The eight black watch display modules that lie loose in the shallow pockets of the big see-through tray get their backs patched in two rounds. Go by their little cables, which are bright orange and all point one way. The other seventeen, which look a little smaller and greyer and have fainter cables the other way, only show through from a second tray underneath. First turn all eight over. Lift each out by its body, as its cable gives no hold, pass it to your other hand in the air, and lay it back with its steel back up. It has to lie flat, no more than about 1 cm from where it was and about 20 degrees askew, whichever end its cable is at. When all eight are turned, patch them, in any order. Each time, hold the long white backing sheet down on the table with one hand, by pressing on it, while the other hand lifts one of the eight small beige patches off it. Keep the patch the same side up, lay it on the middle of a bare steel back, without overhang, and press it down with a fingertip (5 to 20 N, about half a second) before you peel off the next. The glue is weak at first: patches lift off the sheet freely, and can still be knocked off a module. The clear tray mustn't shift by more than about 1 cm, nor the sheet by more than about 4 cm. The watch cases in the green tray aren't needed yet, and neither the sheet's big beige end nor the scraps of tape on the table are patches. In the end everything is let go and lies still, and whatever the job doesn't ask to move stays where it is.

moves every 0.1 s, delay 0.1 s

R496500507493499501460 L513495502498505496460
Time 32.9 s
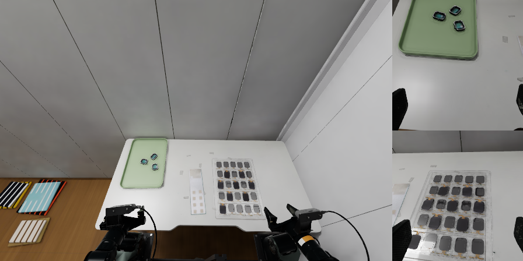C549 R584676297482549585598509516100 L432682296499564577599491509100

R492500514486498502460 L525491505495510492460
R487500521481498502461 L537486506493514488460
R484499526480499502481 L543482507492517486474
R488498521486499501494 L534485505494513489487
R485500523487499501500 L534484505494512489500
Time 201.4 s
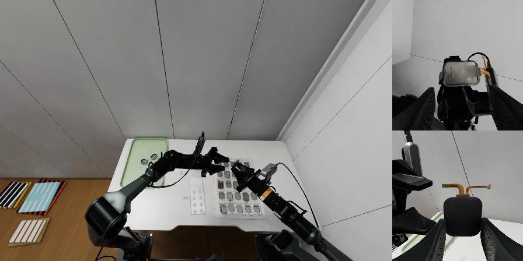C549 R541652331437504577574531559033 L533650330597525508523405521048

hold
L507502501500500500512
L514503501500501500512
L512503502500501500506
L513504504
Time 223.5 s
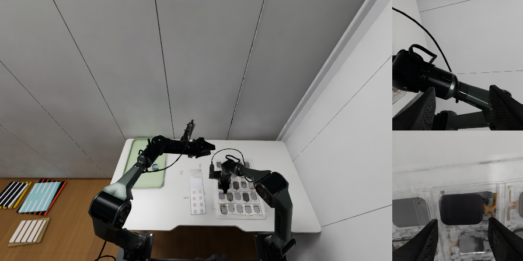C549 R542741343502600497510503599048 L519648346595528511530405486048

R493494511503500502500
R494493511503500502500
R495492511503500502500
R495493510503500502500
R495493510503500502500
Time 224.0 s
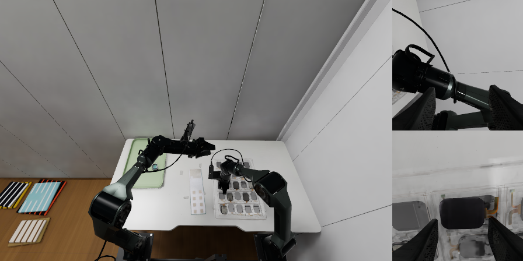C549 R541741344502600497510503599048 L519648346595528511530405486048

R496494508503500502500
R498496505
R499497503
R499497503
R499498502
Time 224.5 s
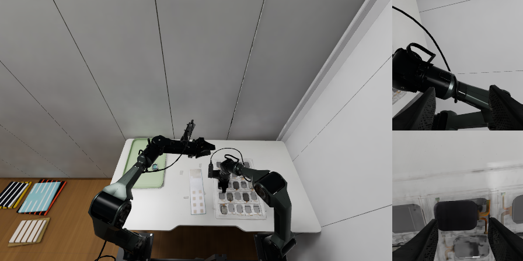C549 R540740345501600498510502600048 L519648346595528511530405486048

R499498501
R499498501
hold
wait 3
R500500505503499499500
R500500510506499499500
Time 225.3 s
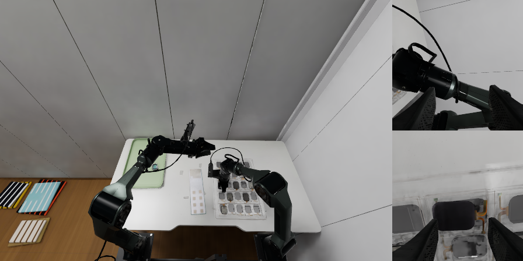C549 R540740346501600499509501600048 L519648346595528511530405486048

R500500513508499499500
R500501514509499499500
R500504508506499499500
R501507503
R501509499
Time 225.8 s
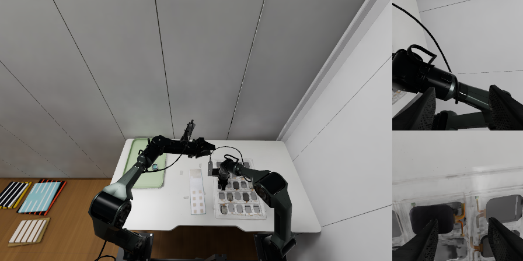C549 R540739351501600510507490599048 L519648346595528511530405486048

R501511497
R502512495
R502513495
R502511495
R503509495
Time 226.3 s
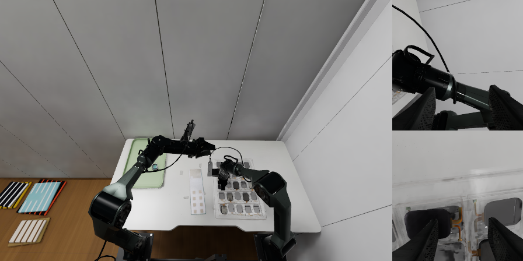C549 R539741352500599511507489599048 L519648346595528511530405486048

R505507495
R507507495
R509506495
R511506496
R512506496
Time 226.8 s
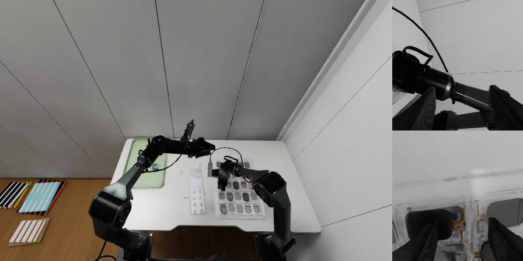C549 R540742351500599511507489599048 L519648346595528511530405486048

R513505496
R512506495
R510506495
R508503495
R507501495
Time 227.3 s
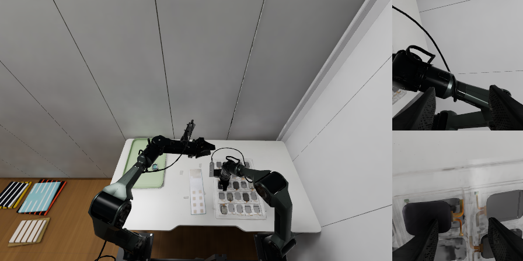C549 R542742351500599511508489599048 L519648346595528511530405486048

R506497495
R506493496
R505490495498503499500
R505488494497507499500
R504491494497515500500
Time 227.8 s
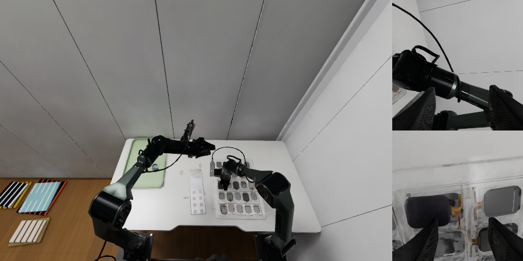C549 R543739351500599512507488599048 L519648346595528511530405486048

R503495494496521501500
R502497493496525502500
R501498492496527502500
R501499492496528502500
R501499493497528502500
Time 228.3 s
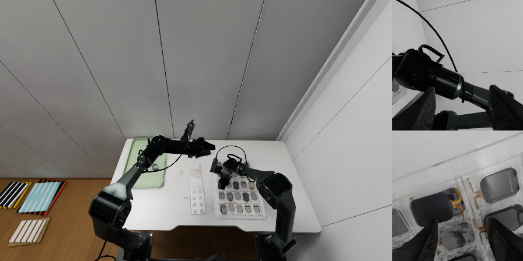C549 R543737350501600509535491593048 L519648346595528511530405486048

R501499493497528502500
R501498493496528502500
R500498492496527502500
R500499492496527502500
R500499492497527502500
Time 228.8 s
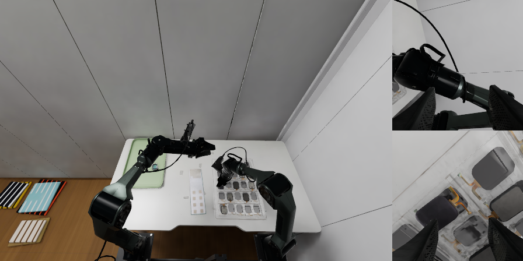C549 R543736349501600507564494577048 L519648346595528511530405486048

R500499492497528502500
R500499492496528501500
R500500491496528501500
R499500491496527501500
R499500491496527501500
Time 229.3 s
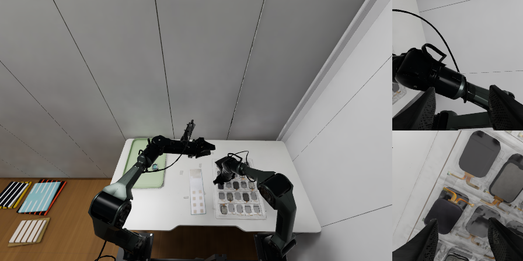C549 R543735348500600504589498545048 L519648346595528511530405486048

R499500491496527500500
R499499491496527500500
R499500491496527500500
R499500491496527500500
R500504492496520500500
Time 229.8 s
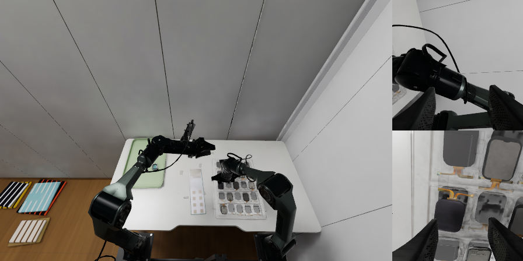C549 R543735347500600502599500510048 L519648346595528511530405486048

R500507493497513500500
R500509494497508500500
R501511494497506499500
R501511494497505499500
R502509494498503499500
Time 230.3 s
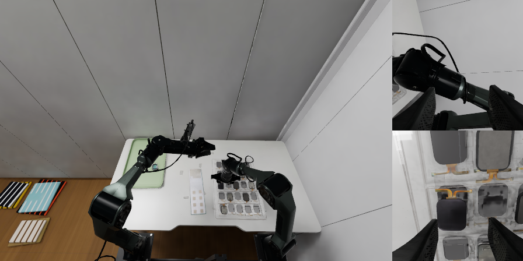C549 R543736346500600500600500495048 L519648346595528511530405486048

R501507494498502499500
R502507494498501499500
R501506495498501499500
R501506495498501499500
R501505495
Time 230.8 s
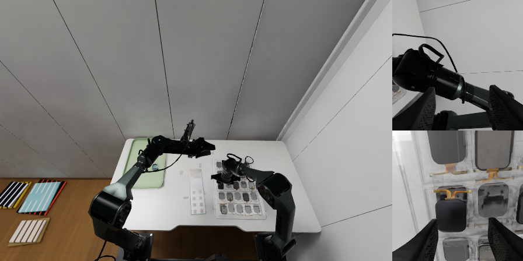C549 R543737346500600500600500494048 L519648346595528511530405486048

R501503496
R500502498
hold
hold
hold
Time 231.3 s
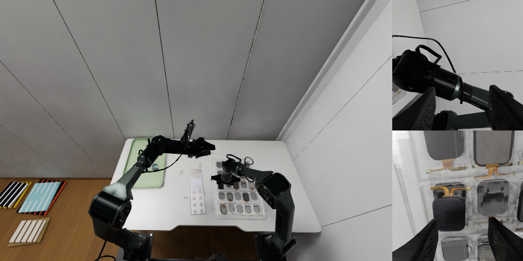C549 R543738345500600499600499493048 L519648346595528511530405486048

hold
R502504500500500501500
R504508499
R505510499500500502500
R505509499
R504509501
R503508502
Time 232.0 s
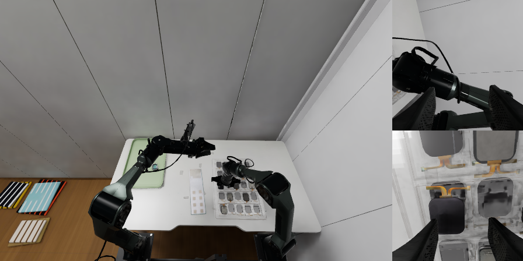C549 R543741344499600499600501493048 L519648346595528511530405486048

R502509501
R502508501
R503506501
R503505501
R503504500
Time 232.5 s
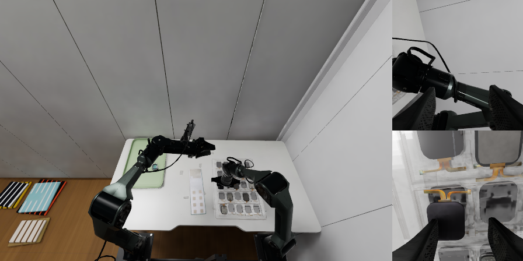C549 R543743344498600499600502493048 L519648346595528511530405486048

R503504500
R503504500
R503504500
R503504500
R503504500
R502503500
R502503500
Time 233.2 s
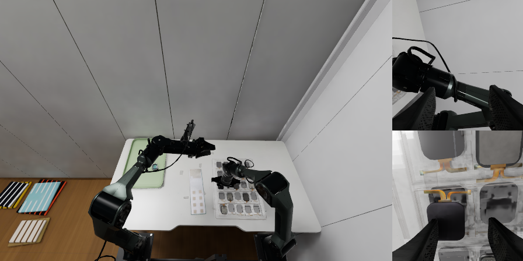C549 R543743344498600499600502493048 L519648346595528511530405486048

R502503499
R502503499
R502503500
R502503500
R502503499
R502503499
R502503499
R502503499
R502502500
R503502499499501498500
R505502499
R507502499
R509502499
R512502499
R514502499
R515503498
R514502496
R512502495498499497500
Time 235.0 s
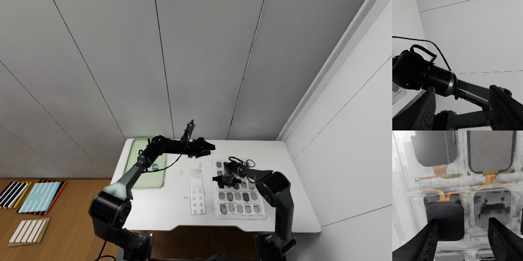C549 R545743345497600501600503492048 L519648346595528511530405486047

R511502494498499497500
R510502494498499497500
R510502494497499497500
R510502494497499497500
R509502494498499497500
